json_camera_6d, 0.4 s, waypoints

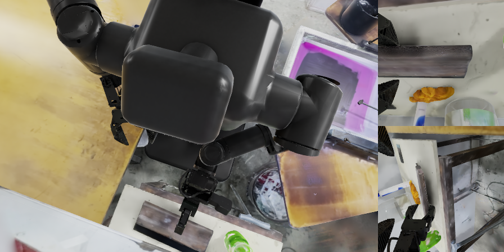R -165 80 829, 23 89 40, 94 -9 -34, 94. L -34 376 902, -28 81 52, -27 45 -85, 53. Camera 990, 0 -21 -98
{"right": {"position": [-0.165, 0.080, 0.829], "rotation": [0.265, -0.456, 0.850, 0.936, -0.089, -0.340], "gripper": 0.094}, "left": {"position": [-0.034, 0.376, 0.902], "rotation": [0.921, 0.381, -0.087, -0.267, 0.450, -0.852], "gripper": 0.053}}

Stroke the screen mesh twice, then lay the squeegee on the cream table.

{"right": {"position": [-0.165, 0.080, 0.830], "rotation": [0.265, -0.457, 0.849, 0.937, -0.088, -0.339], "gripper": 0.095}, "left": {"position": [-0.028, 0.357, 0.903], "rotation": [0.920, 0.384, -0.079, -0.307, 0.579, -0.755], "gripper": 0.083}}
